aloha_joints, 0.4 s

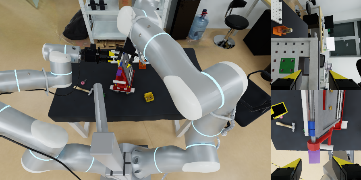R joints 87 -57 -62 88 36 1 29, 479 25 322, -26 36 -90, -13 -93 -33, 48. L joints 35 -21 -42 134 -44 67 36, 571 100 290, 16 -96 -24, -3 -25 97, 41. Camera -115 -42 965, 55 -1 -84, 1 -100 2
[0.607, -0.374, -0.734, 2.340, -0.773, 1.168, 0.621, 0.49, 1.517, -0.989, -1.076, 1.541, 0.630, 0.013, 0.503, 0.56]

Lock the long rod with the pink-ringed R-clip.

[0.621, -0.327, -0.726, 2.344, -0.765, 1.140, 0.614, 0.49, 1.560, -0.938, -1.140, 1.600, 0.546, 0.038, 0.430, 0.57]
